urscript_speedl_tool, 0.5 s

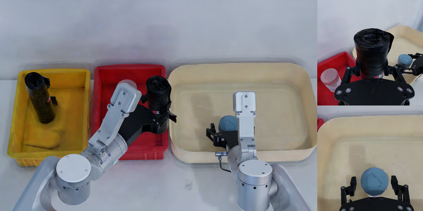R 165 962 549, -4 58 82, 100 0 5, 69. L -4 836 541, 58 21 79, 81 0 -59, 39. Camera 1039, 0 84 54, 100 0 0

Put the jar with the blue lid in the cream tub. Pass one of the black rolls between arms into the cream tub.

speedl(in_tool([0.075, -0.049, -0.128, 0.25, 0.12, -0.13]), a=5) # right
rq_move(1) # right
speedl(in_tool([0.000, 0.000, 0.000, 0.00, 0.00, 0.00]), a=5) # left
rq_move(255) # left
